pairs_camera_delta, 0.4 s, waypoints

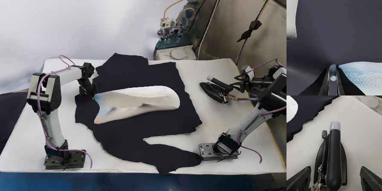R 542 -82 892, -61 -11 78, 64 -64 41, 66. L -333 6 976, -1 54 84, 96 -23 15, 9. Camera 869, 1 -53 -85

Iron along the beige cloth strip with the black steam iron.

R: position x=-10 y=+3 z=+17 rotation rx=-0.2 ry=-0.1 rz=-0.1 grip=-1 | L: position x=+0 y=+0 z=+1 rotation rx=+0.1 ry=+0.0 rz=-0.1 grip=-8
